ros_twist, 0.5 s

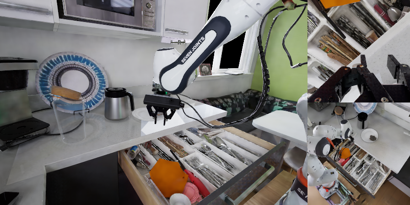R 527 183 67, 17 -10 -98, 67 74 4, 40. Camera -33 553 378, 82 -48 -30, -49 -87 4

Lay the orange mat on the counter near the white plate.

twist: {linear: {x: -0.082, y: 0.070, z: -0.041}, angular: {x: -0.23, y: 0.12, z: -0.12}}
gripper: {position: 0.040}
